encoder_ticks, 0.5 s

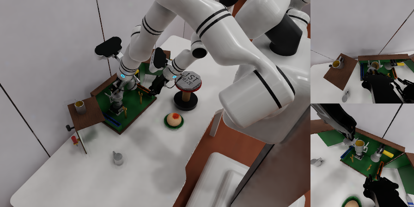R joints 128 114 -45 87 16 -21 2, 403 -25 97, 52 13 -84, 42 -90 12, 25. L joints -124 -86 53 -86 -54 -7 42, 470 117 187, 45 -8 -89, -17 -99 0, 14. Camera 6 583 849, 34 -56 -76, -85 -53 0
3504,3348,1541,3043,2228,1808,2068,25,643,1073,2656,1068,1435,1969,2525,14

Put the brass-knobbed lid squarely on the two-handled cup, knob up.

3504,3348,1541,3043,2228,1808,2068,24,605,940,2773,1185,1412,1843,2379,0
